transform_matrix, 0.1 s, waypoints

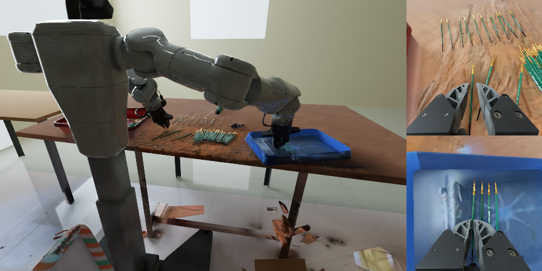R 199 -674 18, 38 -12 -92, 11 -98 17, 4. L 308 -120 34, 51 -13 -85, -24 -97 0, 14. Camera -618 -468 416, 90 14 -40, 16 -99 0
right matrix: 0.917 0.106 0.385 0.199 0.163 -0.980 -0.119 -0.674 0.364 0.171 -0.915 0.018; gripper: 0.004
left matrix: 0.827 -0.236 0.511 0.308 -0.199 -0.972 -0.125 -0.120 0.526 0.002 -0.851 0.034; gripper: 0.014

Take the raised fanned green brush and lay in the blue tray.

right matrix: 0.917 0.105 0.384 0.199 0.161 -0.980 -0.118 -0.674 0.364 0.170 -0.916 0.018; gripper: 0.017
left matrix: 0.827 -0.236 0.511 0.310 -0.196 -0.972 -0.132 -0.119 0.528 0.009 -0.849 0.031
